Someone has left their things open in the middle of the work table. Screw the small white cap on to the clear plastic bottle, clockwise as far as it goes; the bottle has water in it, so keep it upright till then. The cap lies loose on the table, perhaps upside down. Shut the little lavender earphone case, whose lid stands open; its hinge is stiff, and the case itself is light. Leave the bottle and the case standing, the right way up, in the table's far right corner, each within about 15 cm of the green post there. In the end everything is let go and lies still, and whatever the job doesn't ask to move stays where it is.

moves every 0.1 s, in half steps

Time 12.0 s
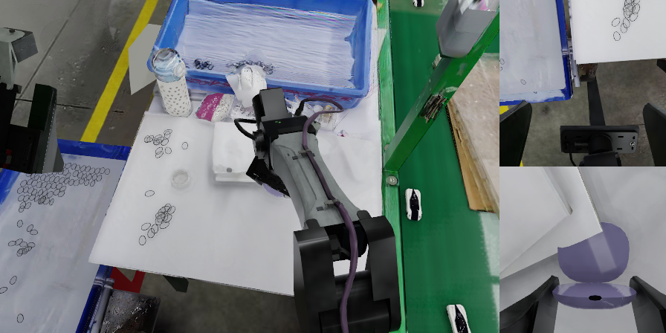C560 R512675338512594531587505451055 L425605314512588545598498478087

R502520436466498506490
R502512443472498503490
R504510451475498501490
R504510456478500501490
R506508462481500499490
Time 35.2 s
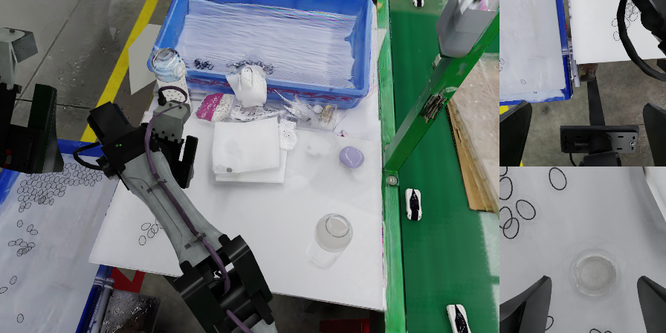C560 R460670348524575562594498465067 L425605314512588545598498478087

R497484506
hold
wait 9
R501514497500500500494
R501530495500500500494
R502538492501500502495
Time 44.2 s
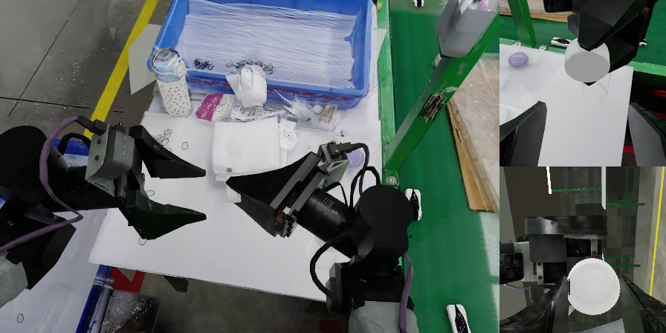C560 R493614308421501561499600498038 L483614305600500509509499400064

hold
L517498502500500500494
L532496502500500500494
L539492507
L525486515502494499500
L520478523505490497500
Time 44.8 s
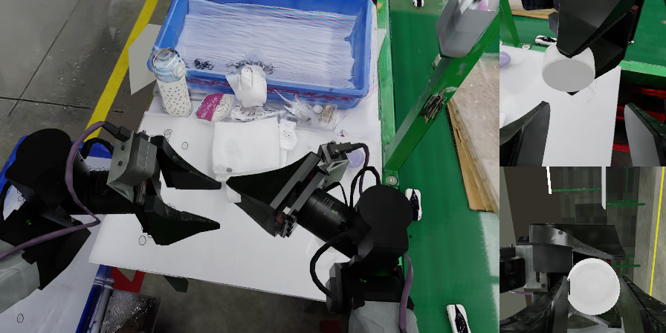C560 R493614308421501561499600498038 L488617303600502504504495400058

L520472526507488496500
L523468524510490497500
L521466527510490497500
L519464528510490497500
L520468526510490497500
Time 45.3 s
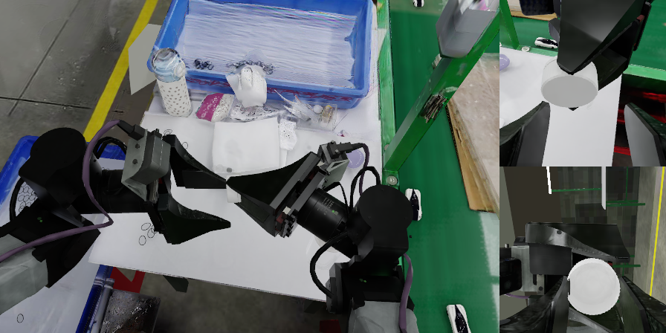C560 R493614308421501561499600498038 L492617303600502504504495400058

L520470526510490497500
L514470524510490497500
L508466525510490497500
L503466524511490496500
L504466523511490496500
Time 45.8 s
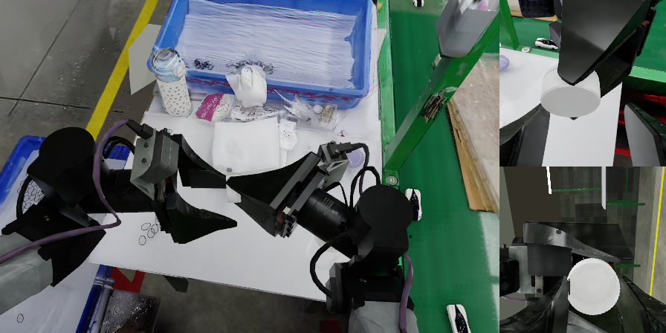C560 R493614308421501561499600498038 L493617303600503505505494400058

L503468521510490497500
L503468521510492497500
L501472518509494495500
L500484512505496497500
L499496505
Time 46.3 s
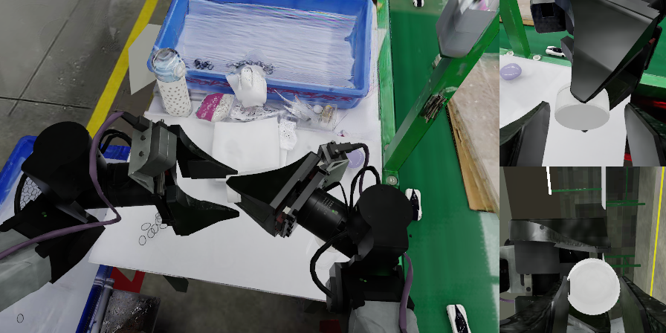C560 R493614308421501561499600497038 L494613306600501508508498400058

L499498503
hold
hold
hold
hold
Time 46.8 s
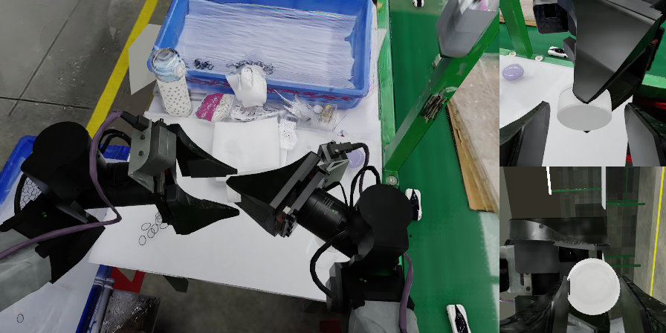C560 R493613308421501561499600497038 L494613306600500509509499400058

hold
hold
L500502500500500500460
L500502500500500500460
L500502500498500501460
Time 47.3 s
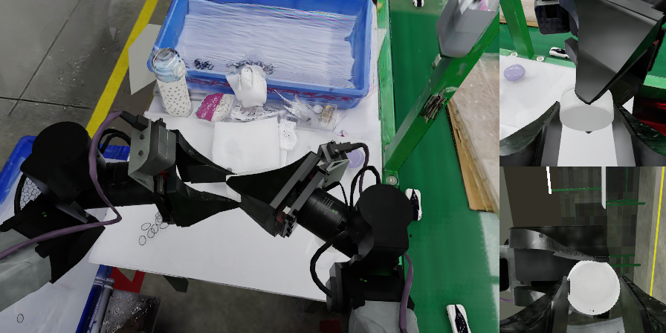C560 R493613308420501560499600497038 L494613306600500509509499400038

L499502498498500501463
L499502498498500501463
L499502498498502501463
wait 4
R500500500500500500525
R500500500500500500525
R500500500500500500524
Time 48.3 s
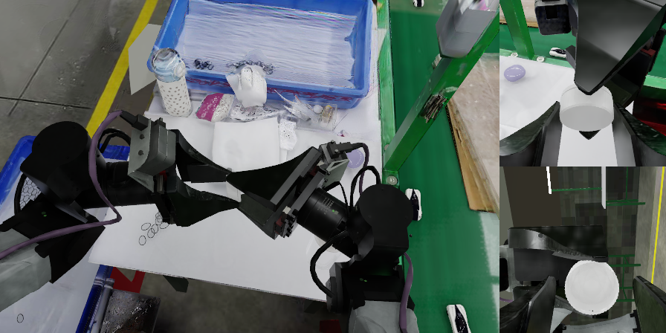C560 R493613308420501560499600497061 L494613306600500509509499400038

hold
L501504497
L501504497
hold
R530498499503500498500 L482502497496496500490
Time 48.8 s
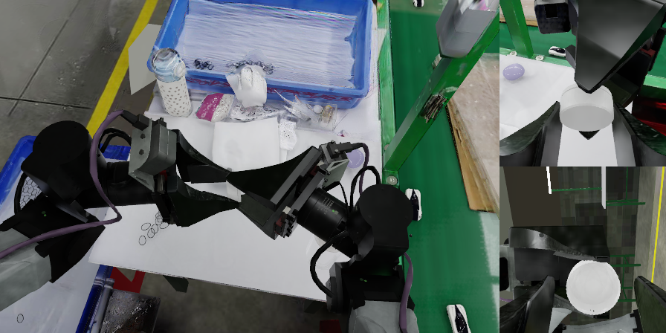C560 R493613309421501561499600497062 L494613306600501509509498400038

R559496498504502495500 L460502495488490500490
R582492498506502494500 L445502493484486500490
R555494491505496493500 L450502490487488498490
R545488474511492484500 L463512485479486500490
R546482459517492474500 L474524487469480502490
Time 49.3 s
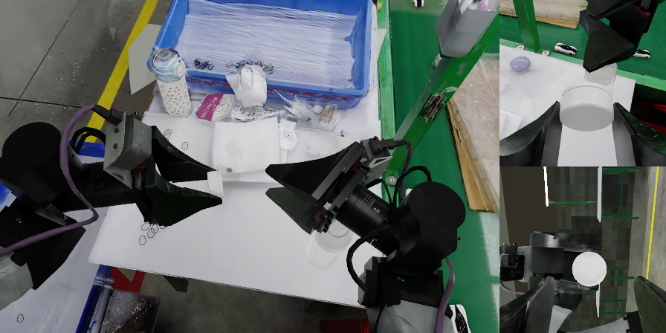C560 R507610310425502566503600501062 L488611306599501515515493401038

R545482458517494474500 L476526491469478502490
R549486457521496469525 L473524497463470501490
R548498456521494465525 L470526504459462501490
R555508456521496460516 L466528506454456501490
R555510456524496458500 L465530507451454503490
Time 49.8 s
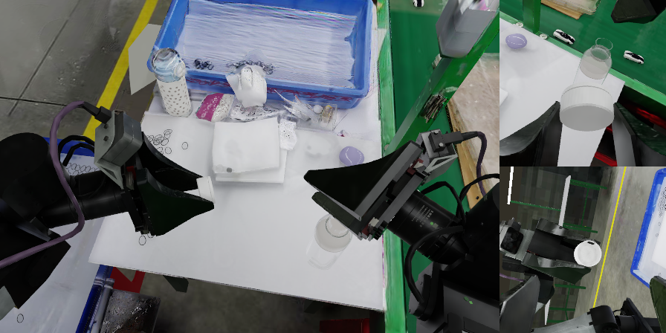C560 R521603304429506570527595518086 L484611305596505529529474408038

R547522454524496458500 L465534507450454502490
R541532455524496458500 L465536507448452503490
R536540458525496460500 L465532507450452502490
R533540462527496459500 L466528506451452503490
R528544465529496458500 L466520506453454502490
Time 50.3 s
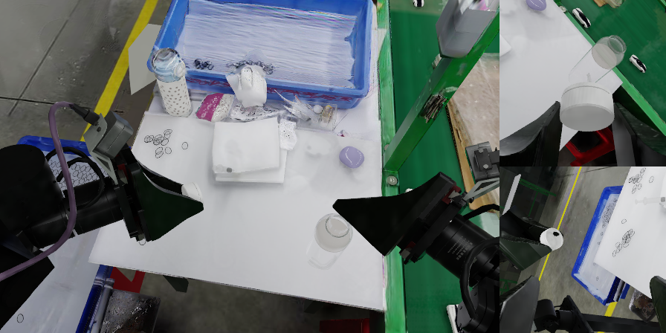C560 R532607298436514575553579531086 L479616305586519547550450429038

R526546469530496457500 L466512506456454500490
R522554471533496457500 L464504505458454499490
R522564473531496458500 L465502504461454500490
R518582475530498459500 L465502504461452500490
R516588479530498459500 L464504502461452500490
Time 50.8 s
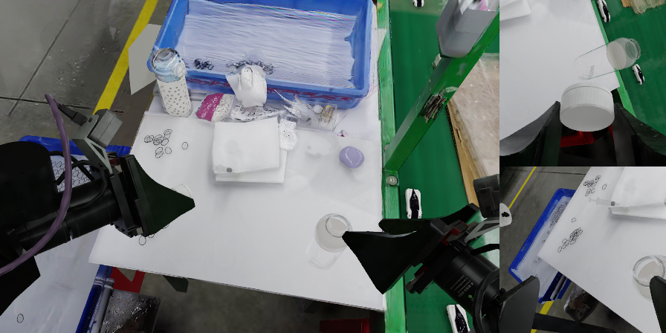C560 R538616293442516580573555541086 L475618305573535559564436459038

R515596482531500458500 L462506502461452500490
R519594489537502453500 L462504502461452500490
R522592494539502452500 L463506501463456501490
R522584499536502455500 L466508501466460501490
R522568501534502459500 L472514503469464502490
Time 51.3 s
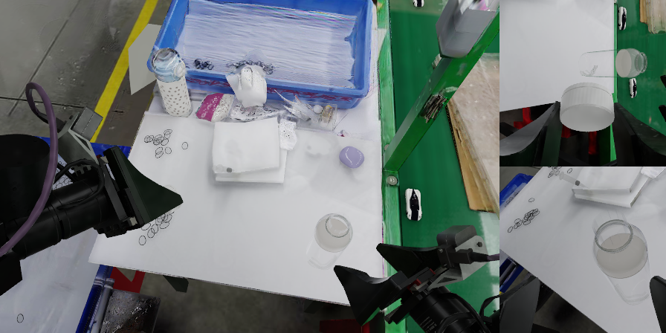C560 R540634290448516584583530546086 L470618305559550564570430490038

R518556503530502464500 L476514503473470502490
R514544504526502469500 L480510502480474502490
R511538503522502473500 L481506504485478502490
R510534501517502478500 L484504505489480502490
R509532499515500482500 L487502505492484502490
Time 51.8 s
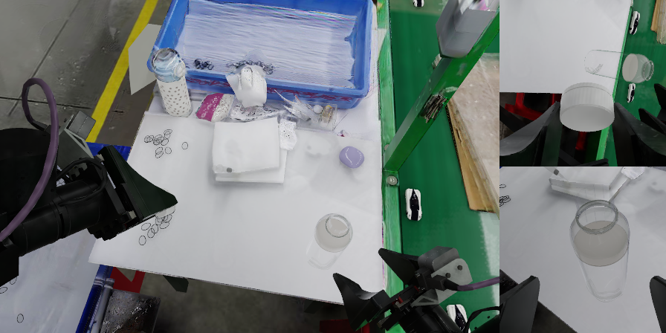C560 R542641290451513586587513547086 L468620304551559562571430508038

R506530499511500484500 L487500505494486501490
R503532498509500488500 L490498506497486502490
R501536497506500490500 L490498506497486502490
R501538495505500493500 L488498507497486502490
R502534496503500494500 L491498508498488501490
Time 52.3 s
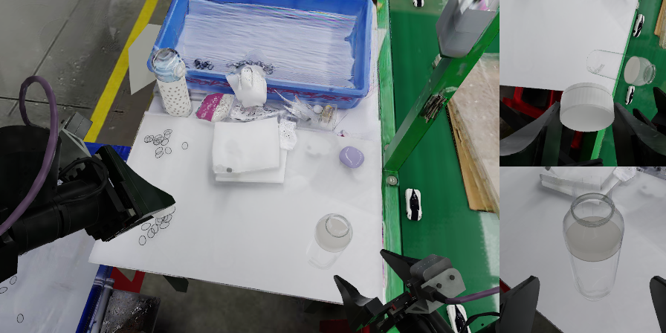C560 R542643290453511587588504547086 L467620304548562561571431514038

R501530497 L492498507501490502490
R498524497 L492498507503492501490
R498524497 L493498509503494501490
R497526495 L493496509503494501490
R497526495 L494496506503494501490
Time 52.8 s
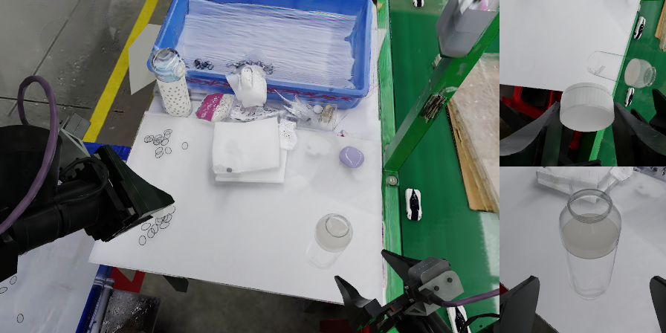C560 R543645290453511587588502547086 L466620305547563562571431516038

R497520495 L496496505
R498508497 L498496504
L499496503
L500496500
L502496499
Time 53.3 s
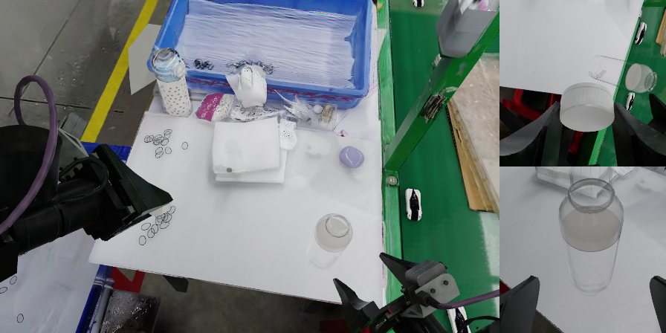C560 R543647289453512587588502547086 L466620305545563563571432517038

L502496499
L500496500
L502496499
L502496499
L502496499
L500496500
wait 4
R495528512502490503500 L497500502493494500490
R493556523505480504500 L491502501486488499490
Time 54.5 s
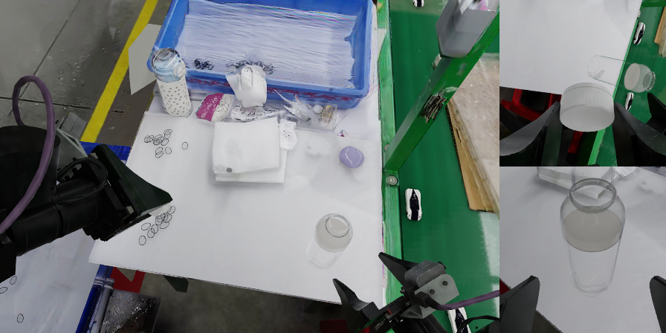C560 R543649290451511586587503549086 L466619305546562564570431517038

R489576532506472503500 L488506500478482501490
R490550527511476498500 L487516498477482504490
R481526539521476488500 L483528494471480506490
R478522550526476485500 L477532493466478506490
R472540558520474491500 L475528494464476505490
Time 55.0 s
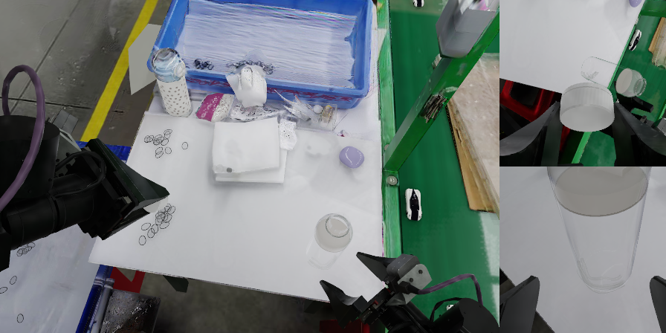C560 R539666294439510578579511560086 L465618305541567562567432530038

R483522550518482492500 L480528493469480507490
R485498557521490488500 L474532492465476507490
R480488556521494488500 L469532490463472508490
R476496554512498493500 L468530493462472506490
R490496543507504496500 L464532491457468506490
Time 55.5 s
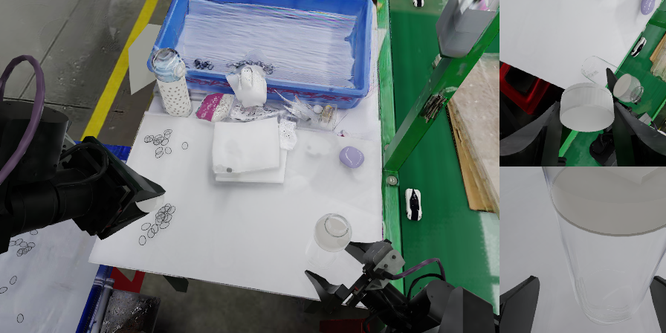C560 R533670301432507573573505568086 L463618306535575556562437547038

R502492531505506497500 L461534488451464508490
R507492524505506497500 L460536487447460508490
R508496521503506498500 L459538482444458507490
R507498519501506497500 L465536479454468508490
R507500519499506498500 L465534476456470507490
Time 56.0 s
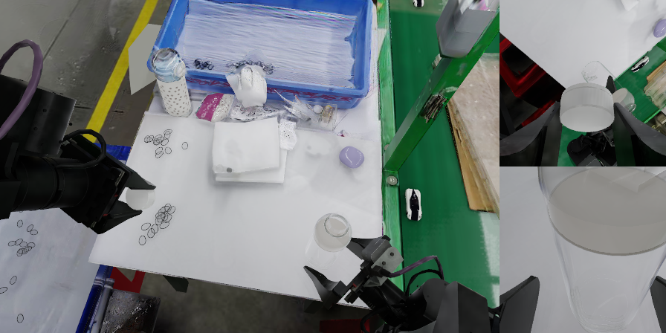C560 R533669303432506573573502568086 L459619306525586544550449570038

R505500516 L465532476456470507490
R502500508 L467530480457472506490
L466532478454472508490
L467532475451472508490
L470530473455474506490
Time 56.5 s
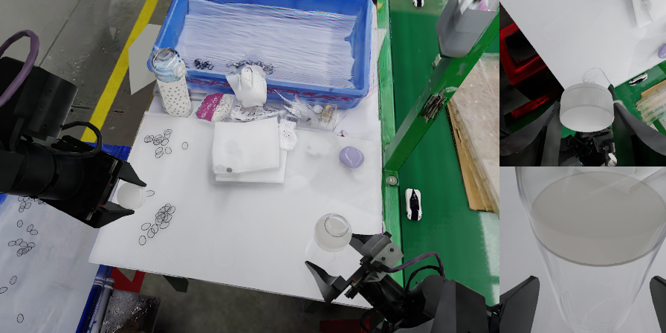C560 R534669304434506575575501566086 L456620307519592535540460583038

L477528472461480504490
L482524469470488504490
L486520471474492504490
L489520474477494504490
L490520476479496503490
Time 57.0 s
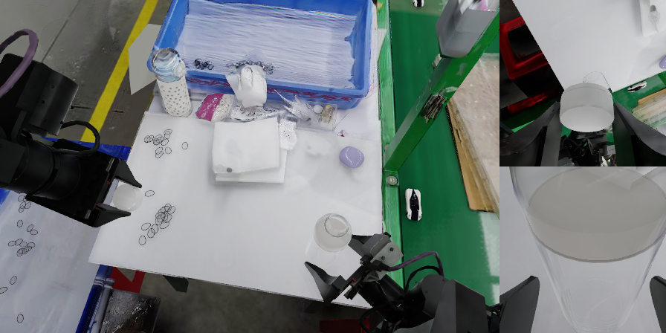C560 R534670304434507575575503566086 L454621307516594529534467588038

R500496500 L490520478479496503490
R500496500 L491518480481498504490
L494512482487498501490
L498504485491500501490
L499500491
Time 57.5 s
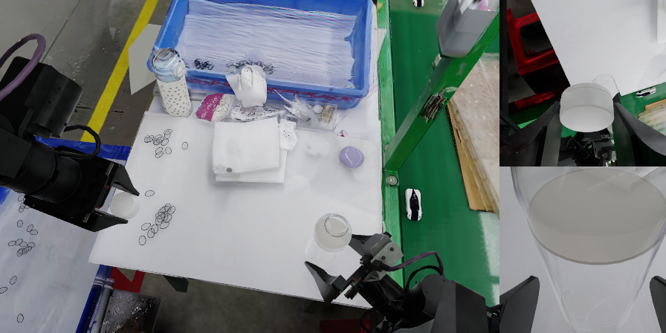C560 R534669304434507575575503566086 L453624304514597522533475591038

L500500496
hold
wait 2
R494500506
R489500509
R492498510502500499460
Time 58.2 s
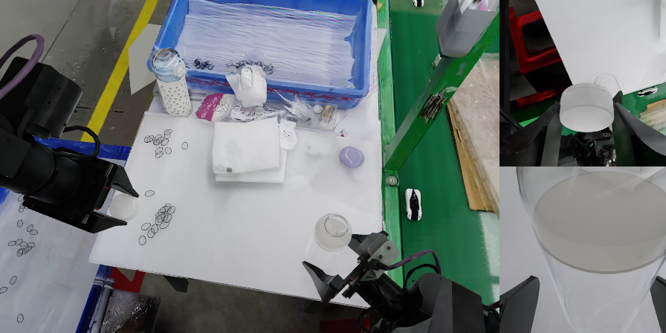C560 R532669305433507574574503567079 L453624304514597521533476591038

R500498507502502499460
R507498508502504499460
R502498503503502501460
R502498503503502501460
R502498503503502501460
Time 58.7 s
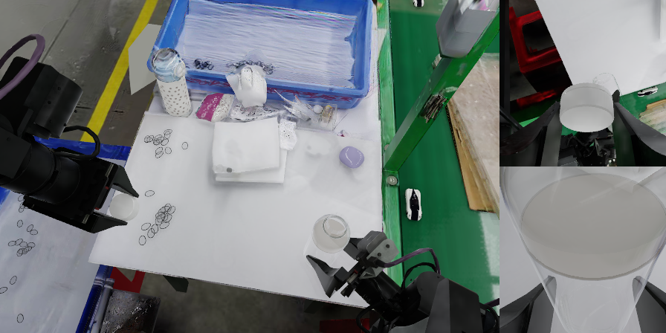C560 R532669305434507575575504566059 L453624304514597521533476591038

R498468504
R495440503
R490416503
R465422507501504495490
R438452509495510496490
